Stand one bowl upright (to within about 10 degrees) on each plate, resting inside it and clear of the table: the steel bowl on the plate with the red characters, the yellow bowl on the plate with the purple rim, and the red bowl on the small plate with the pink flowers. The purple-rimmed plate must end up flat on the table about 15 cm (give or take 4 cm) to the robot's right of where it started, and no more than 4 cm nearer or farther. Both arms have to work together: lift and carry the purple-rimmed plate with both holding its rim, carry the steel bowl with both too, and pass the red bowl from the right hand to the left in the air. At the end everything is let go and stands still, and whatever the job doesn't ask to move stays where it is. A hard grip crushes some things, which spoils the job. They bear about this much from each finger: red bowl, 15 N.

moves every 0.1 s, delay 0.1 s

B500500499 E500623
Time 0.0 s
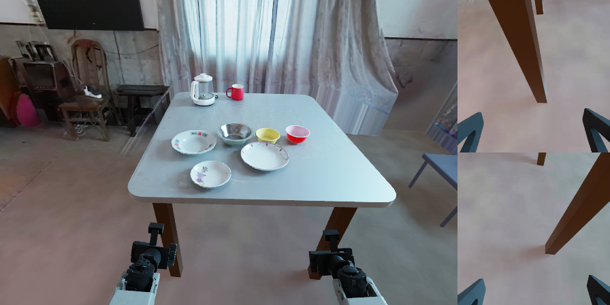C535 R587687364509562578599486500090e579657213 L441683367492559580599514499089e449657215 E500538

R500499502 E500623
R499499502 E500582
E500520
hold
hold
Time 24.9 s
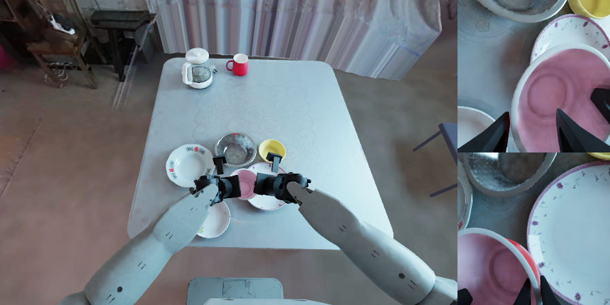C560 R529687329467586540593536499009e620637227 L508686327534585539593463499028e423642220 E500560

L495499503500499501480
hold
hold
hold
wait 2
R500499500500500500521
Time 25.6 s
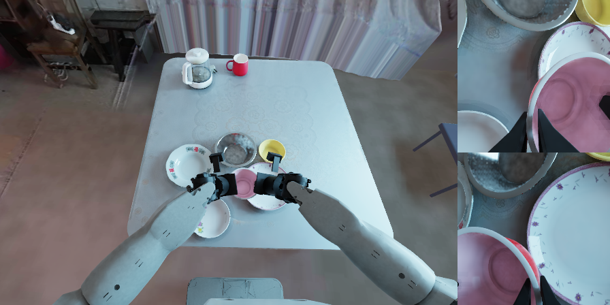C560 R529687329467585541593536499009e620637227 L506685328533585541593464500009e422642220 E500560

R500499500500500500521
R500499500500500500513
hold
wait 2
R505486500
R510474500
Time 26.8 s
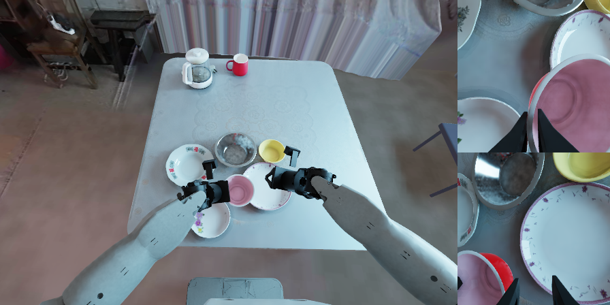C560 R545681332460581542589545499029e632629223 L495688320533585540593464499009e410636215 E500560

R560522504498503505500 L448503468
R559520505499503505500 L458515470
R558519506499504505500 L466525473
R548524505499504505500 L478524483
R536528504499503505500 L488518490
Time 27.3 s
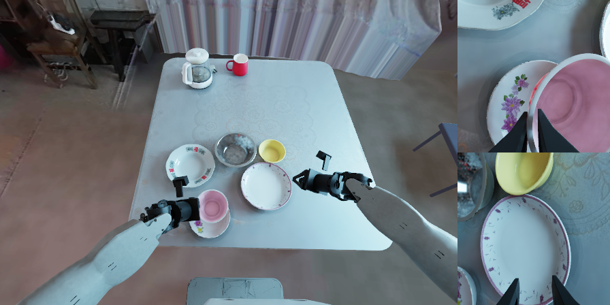C560 R571691335453577543583555494029e642622218 L476696309532586540594465500009e394625204 E500560

R515524503499502503500 L496508496
R498519501e488510499
R491508500e489509499 L500498501
R492501500 L499498502
R498498500 L499497502
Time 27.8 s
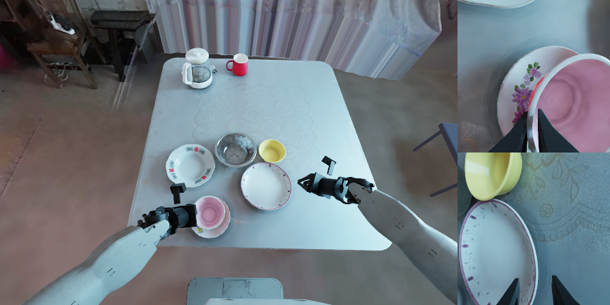C560 R573699335451576543581557492029e641623218 L475699307533586539593465500009e393624202 E500560

R503498501 L500498501
R503498501 L500498501
R503499500
hold
hold
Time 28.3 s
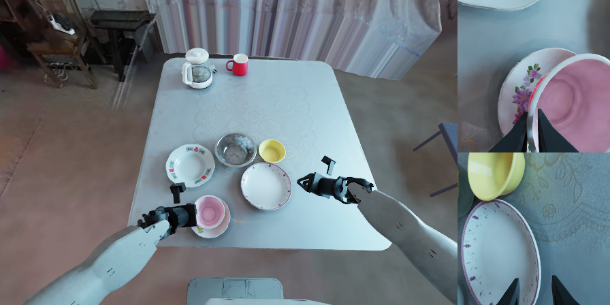C560 R573699336451575544581558492029e641623218 L475698307533586540594465500009e393624203 E500560

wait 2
L501504498498500500500
L502510497495500499500
L502513497495500499500
L503514498496500500500
L503510498
L503506499
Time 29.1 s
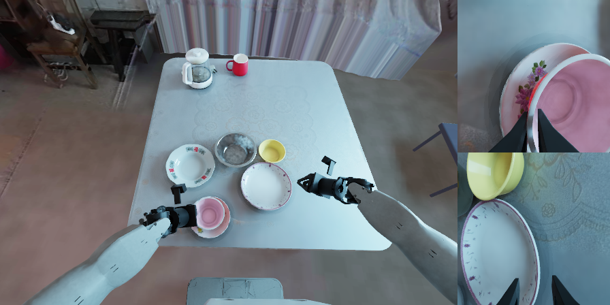C560 R573699336451576544581557492029e641623217 L475704306533588535593464502009e395626203 E500560

L501502500500501500521
L501500500500501499521
L500500499499500500513
hold
hold
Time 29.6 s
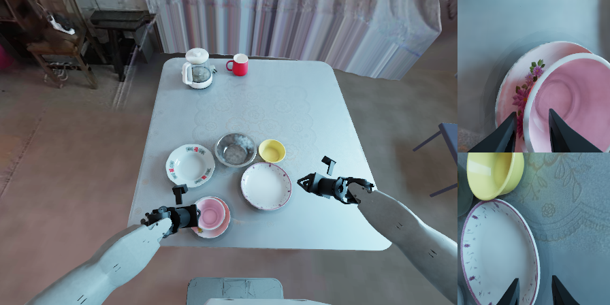C560 R573699336451576544581557492029e641623217 L476704306533588535593464502028e395626204 E500560

hold
hold
L496486501
L491473502
L502465514502501497500
L510468523502502497500
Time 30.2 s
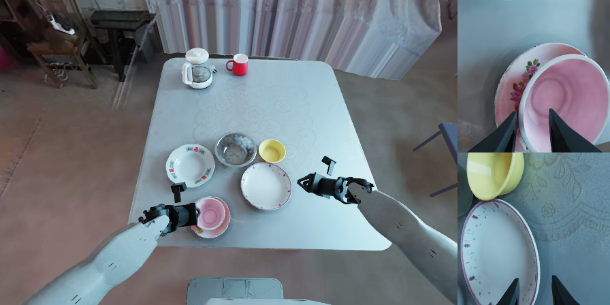C560 R573699336451576544581557492029e641623217 L475696308535587535593462502028e396627206 E500560

L526477535502502495500
L540482543503502492500
L546489547503502490500
L545494546503502491500
L542500546503502493500e529513543
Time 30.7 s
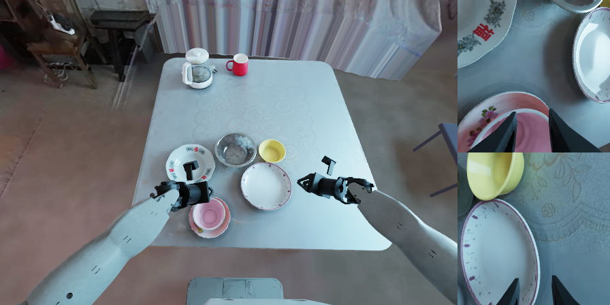C560 R573699336451576544581557492029e641623217 L492691326546581536587451497028e405633218 E500560

L543503546503502493500e529510545
L539510540503501494500
L533515536503500495500
L525516518502500497500
L518517503
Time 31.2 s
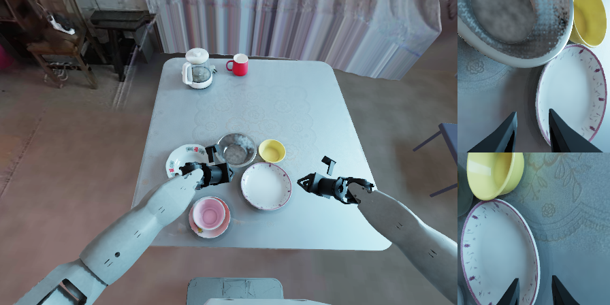C560 R573699336451576544581557492029e641623217 L510696343555574538582443492028e417638233 E500560

L508511498
L502502500e499497503
L498499502e496496503
L497499501
L497498502
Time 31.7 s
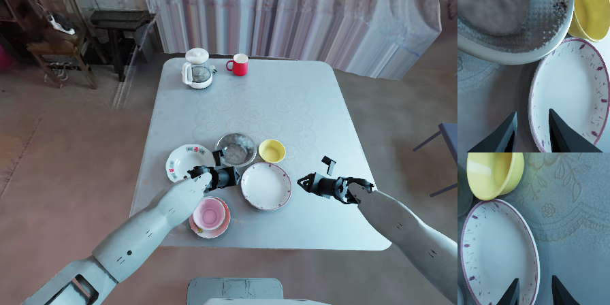C560 R573699336451576544581557492029e641623217 L513700341555575537582443492028e420639234 E500560

L497499501
L498499500
hold
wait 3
R494509503 L506509498
R488520505 L512518496
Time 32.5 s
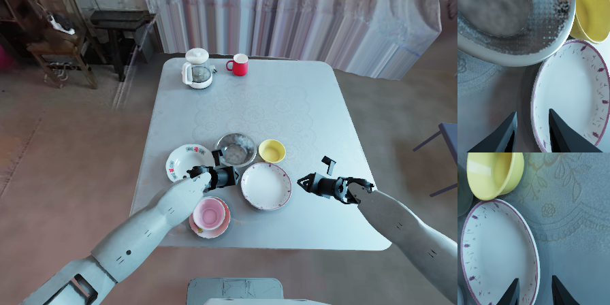C560 R574700336451576544582557492029e640624218 L512700342555575538582443493028e421639235 E500560

R484526505 L516525495
R476521504 L522522495
R482514505 L519515497
R488509506 L513510500
R493505504 L508504503
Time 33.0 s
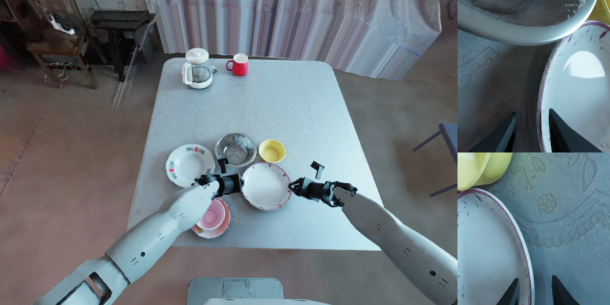C560 R567711336451576543582557492029e634629220 L518711339555575537582444493028e425641235 E500560

R496501504 L505501503
R498499503501500501471 L504499501500501499471
R499498503501500501471 L504498500500501499471
R499498502500500500484 L502499500500500500484
R502501501500501498494 L499501500500500501495
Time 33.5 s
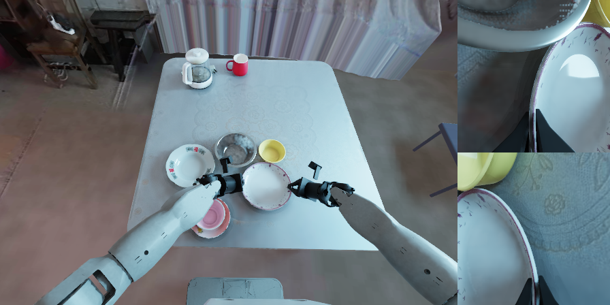C560 R565711337449575543580559493006e632629221 L520711340557574537581442492006e427641236 E500560

R502501501500501498494 L499501500500500501495
R502500501500501499494 L499501500500500501495
R507497493 L504498492
R511494485 L509495484
R513490479 L512489480
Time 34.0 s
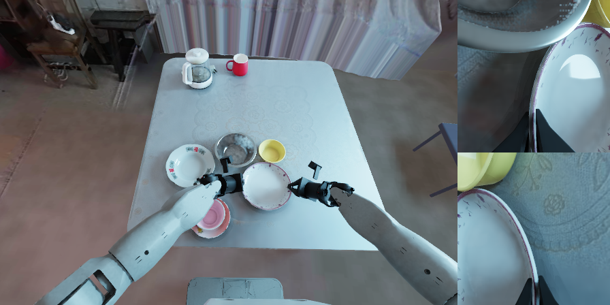C560 R566711336450575543581558492006e633629220 L520711339556574537582443492006e427642235 E500560

R516487478 L515485479
R519474486e520484481 L519472485
R522463491e522481483 L523462491e510504489
R535468505 L535466505e526507501
R548480514 L549478514
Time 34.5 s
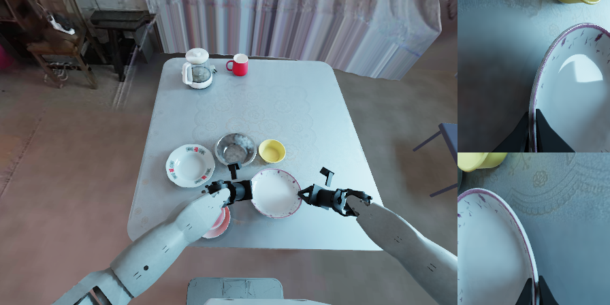C560 R575701328450575543581558492006e642622212 L529701331555575536582444493006e432644231 E500560

R556492520 L558490519
R557494523 L558491523
R548501522 L550499521
R541509519 L543508517
R526513511 L529511510e529499509
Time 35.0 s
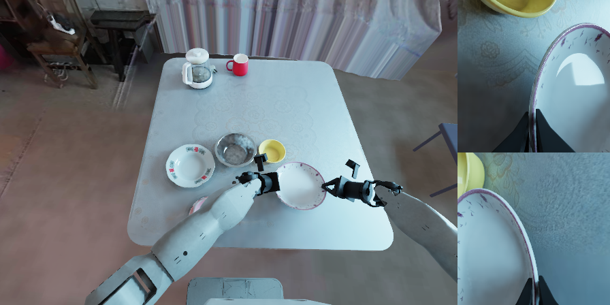C560 R599703335450575543581558492006e648616215 L554704339555575537582444492006e450646238 E500560

R516512506 L518510504e520500503
R505505503 L508501503
R502500503 L504496502
R500495504 L503493503
R500494505 L502493503
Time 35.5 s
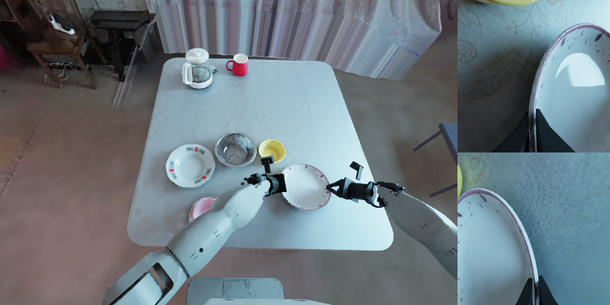C560 R603708335450576542581558491006e647617217 L557709339555576536582444493006e456646240 E500560

R500494505 L502493503
R500494505 L502494502
R500495503 L503495501
R500496502 L502496500
R500497501 L501498500
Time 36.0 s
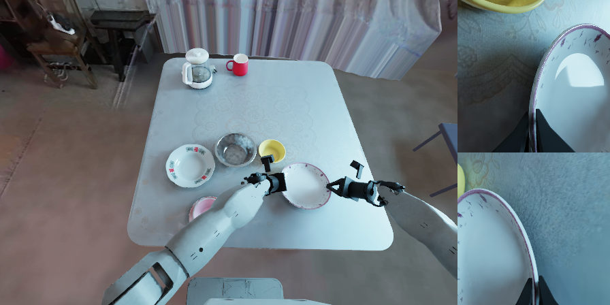C560 R603707336450575543581558492006e647617218 L557708340555575537582444492006e456646240 E500560

R500498501 L501498499
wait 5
R500503500 L500504499
R500508500 L500508500
R500511500 L499511500
R501511500 L498513500
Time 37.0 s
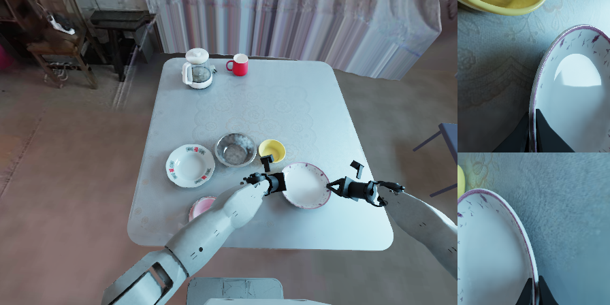C560 R603709336450575543581559492006e647617218 L557709340556574537581442492006e456646240 E500560

R501507500 L499509500
R501504500 L500506500
R501504499499500499524 L500505499499500502525
R501503498499500499524 L500504498499500502525
R500502497499500500519 L499504498500500502519
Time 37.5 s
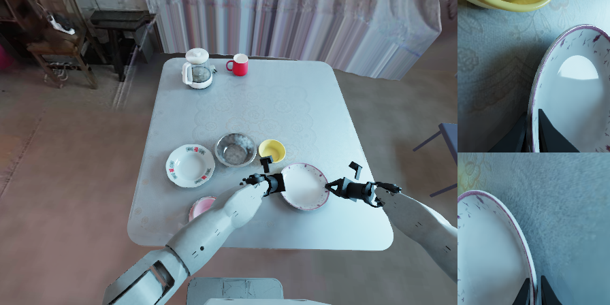C560 R605712337452576544582557491026e646618219 L558711340557574537581442492026e457646240 E500560

R496501495 L498503499
R495501495 L497504499
R496501496 L497503500
R498500498 L498502500
R504491498 L492489501
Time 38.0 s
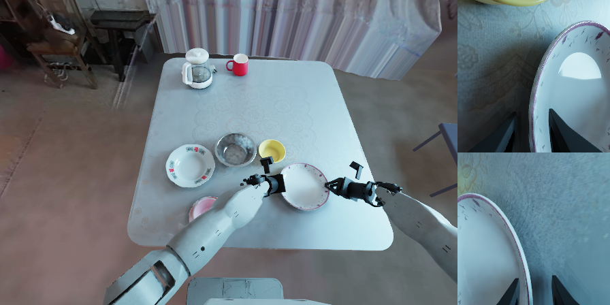C560 R604711338451575544581557492028e646618219 L557712340556574537582443492028e456646240 E500560

R510483498 L484476501
R512474500500499499513 L477464507500501499513
R515469503500499498513 L466466514501502501513
R501466511500499498508 L461466522501503503508
R486465518500499498500 L459462527502504503500
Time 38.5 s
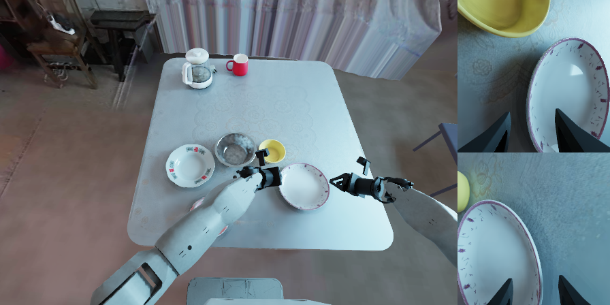C560 R608700339452576544582556492041e649614219 L548698343556575535582444490041e448645242 E500560

R475468524500499498500e499497518 L458463534503505503500
R468468529501498499500e496500524 L455469536503505503500
R468476534501497498500 L450481537503505504500
R468483537502498497500 L447489538503506504500e458472535
R465490538502498498500 L445497538502506505500e456467538
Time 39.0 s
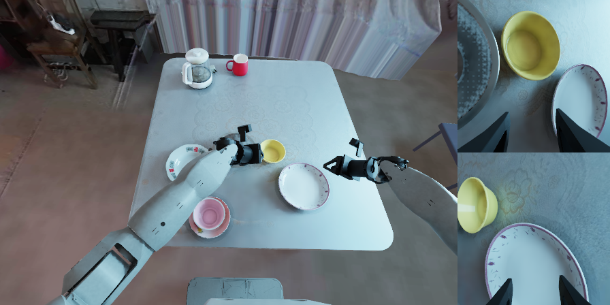C560 R596689352455578543585552494041e647615229 L529686359557576533582447479041e435638253 E500560

R462496535501498498500e477510536 L441497542503506505500e459465538
R464498535500498497500e478507539 L437495547504505505500
R466494539501498497500 L439494546504505505500
R468490543502499498500 L444496541502505505500
R466494538501499498500 L447498538502504504500e479464531
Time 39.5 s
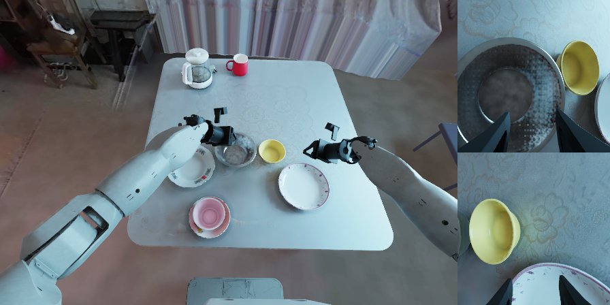C560 R581690366457580541587548497041e637620243 L506686376556577530582453468041e422625267 E500560

R470507524500499498500e479500530 L454503535502503504500e485467530
R474514515e485498524 L458507533503504503500
R486513507500499499500 L473508525503502503500
R497508507 L492510511
R500503504 L504506501
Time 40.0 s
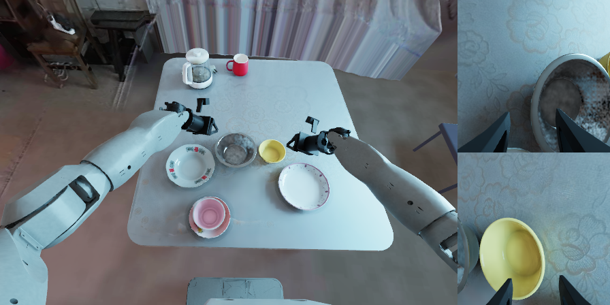C560 R569696374458582539589546499041e628622254 L488690390553579530583459462041e418615278 E500560

R500500503 L509506494e501497502
R500498502 L505502496e499496502
R500498501 L499498501
R500498501 L497493505
R500498501 L498494504
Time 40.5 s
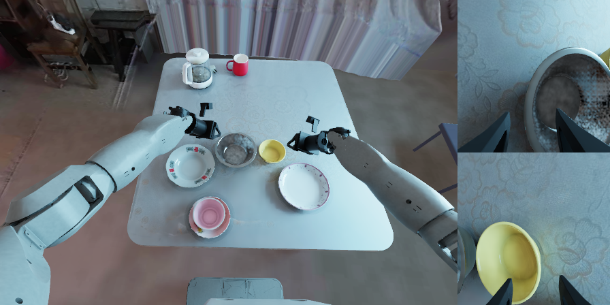C560 R569696375458582540589546498041e627622255 L492693387555579527582457462041e419615279 E500560

R500498501 L499499501
R500498501 L498500499
hold
hold
hold
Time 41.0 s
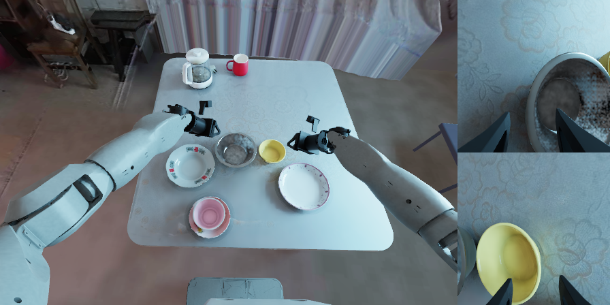C560 R569696375459582540589546499041e627622255 L491692388554579528582457461041e419615279 E500560

hold
hold
R496510503
R492520507
R487526504
R482525501
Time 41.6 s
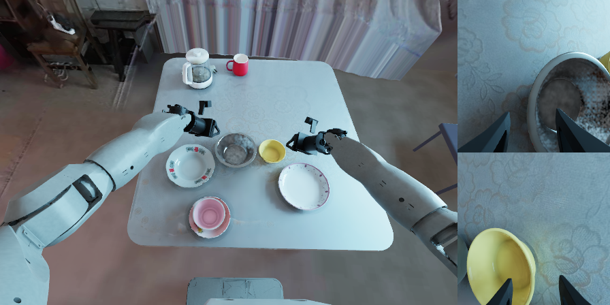C560 R569701377459582541589545498041e625623257 L491692388554579528582457461041e418614279 E500560

R487518500
R491512501
R495506501e498496506
R499503501e502495505
R502499502500500500460
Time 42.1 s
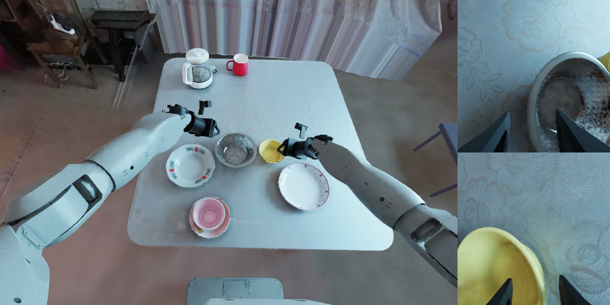C560 R561710376458582539589546500041e619625259 L491692388554579528582457461041e418614279 E500560

R505497503501501500460
R504498501500501500473
R503499499500500500492
R502499499500500500493
R502499499500500500493
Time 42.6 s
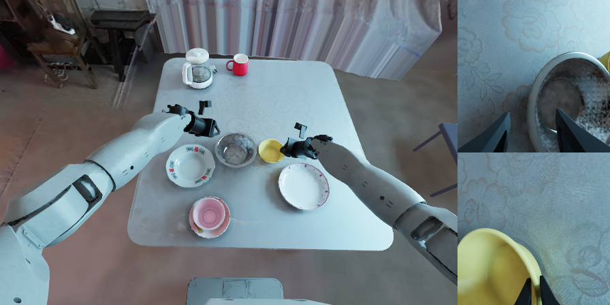C560 R562709377458581541589546499008e619625260 L491692388554579528582457461041e418614279 E500560

R508489498
R514477499
R523468494
R531468486
R532478470
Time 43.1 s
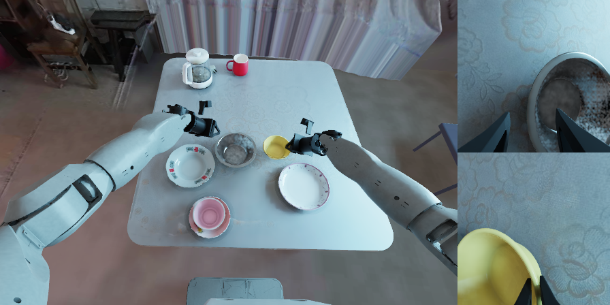C560 R569697376458580542588547500008e628621255 L491692388554579528582457461041e418614279 E500560

R533493456
R531502447
R528504446
R527503448
R528500450
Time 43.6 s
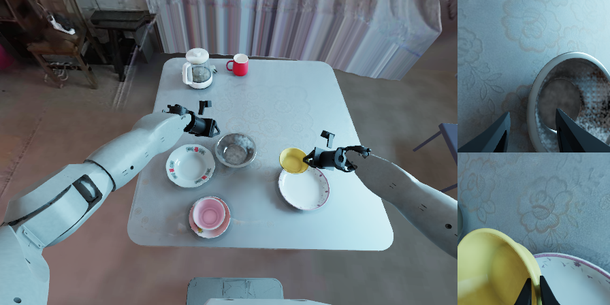C560 R581696356458581541589546500008e643615240 L491692388554579528582457461041e418614279 E500560

R526505456
R525511461
R518514474
R510513484
R502507493
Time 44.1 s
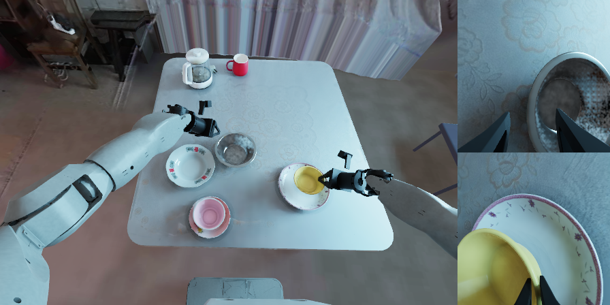C560 R593700338459582540589546499008e654607228 L491692388554579528582457461041e418614279 E500560

hold
hold
R498498501
R498498501
R499498500
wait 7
R499504502
R497510504
R496513505
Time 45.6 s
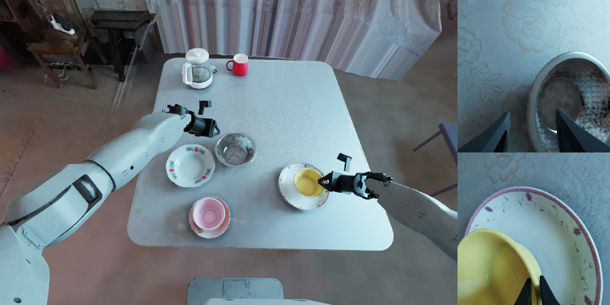C560 R593702338458581541589546499008e654608227 L491692388554579528582457461041e418614279 E500560

R496512504
R497508502
R500506502
R500502501499500499523
R500500501500500499523
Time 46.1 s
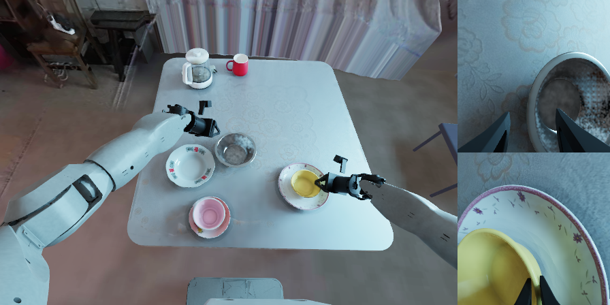C560 R592707339458581541589546499011e651611228 L491692388554579528582457461041e418614279 E500560

R500499501500500500518
hold
hold
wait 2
R506486500
R512473500
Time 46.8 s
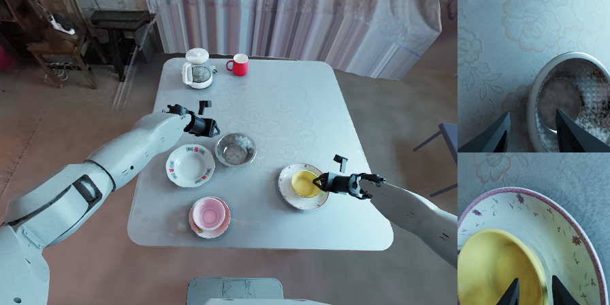C560 R591706339458581541589546499029e651610229 L491692388554579528582457461041e418614279 E500560

R501462505499503500513
R493457512499506498513
R467461515499507500508
R447464517499507502500e478523508
R440478519498508502500e465535513
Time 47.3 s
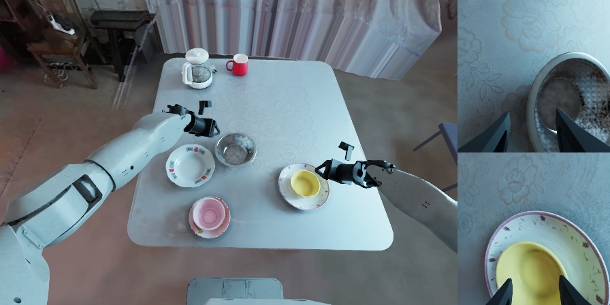C560 R588690345465583543590543490041e653608229 L491692388554579528582457461041e418614279 E500560

R455489512499505503500
R457498509498505502500
R477500507498505500500
R466497516499507500500
R450495522499510501500
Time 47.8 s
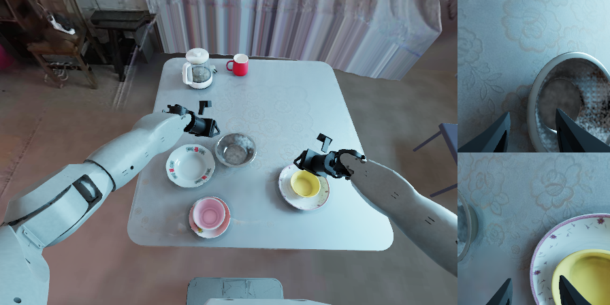C560 R568686351470585544588543478041e637622236 L491692388554579528582457461041e418614279 E500560

R437495527499510501500
R427496525498509503500e439529529
R435503523498508502500e442523527
R443510523499508501500e445518526
R460515517499506500500e460511519
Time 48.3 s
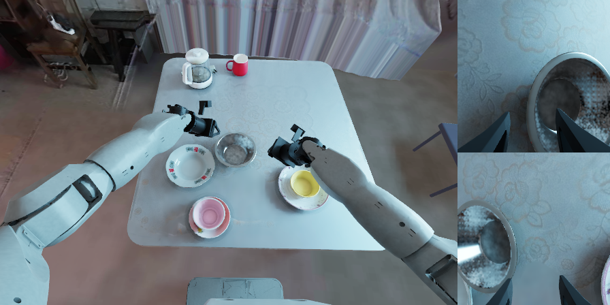C560 R543688363476585546583543464041e618632246 L491692388554579528582457461041e418614279 E500560

R476516509499504501500
R494509504
R506504503
R506500501
R504499501
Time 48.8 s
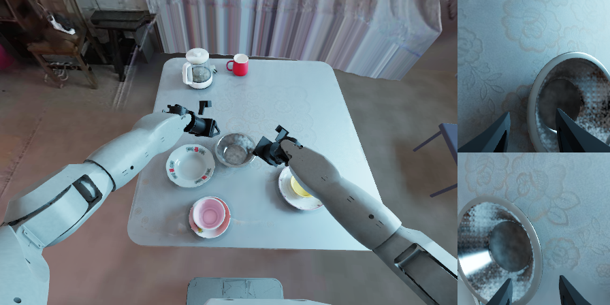C560 R535692364476586546581543461041e609635250 L491692388554579528582457461041e418614279 E500560

R503500500
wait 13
R500498500
hold
hold
hold
hold
hold
R496510504 L503510496
R491521509 L506521492
R489528509 L508527491
